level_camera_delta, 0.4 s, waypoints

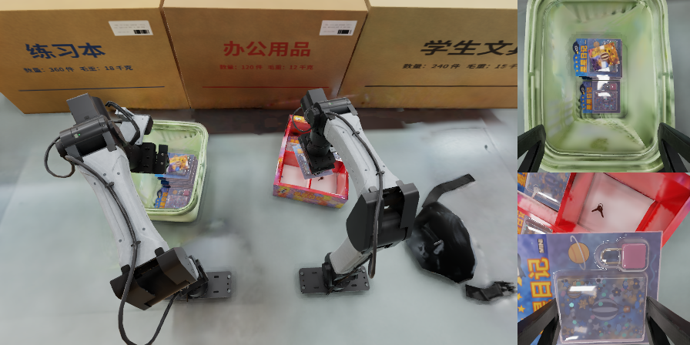R 166 683 423, 4 99 11, 27 10 -96, 69. L -273 574 355, 2 90 43, 100 0 -5, 96. Camera 867, 1 87 49, 100 -1 0

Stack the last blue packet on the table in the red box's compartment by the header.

R582533616515551524495 L500500500500500500501
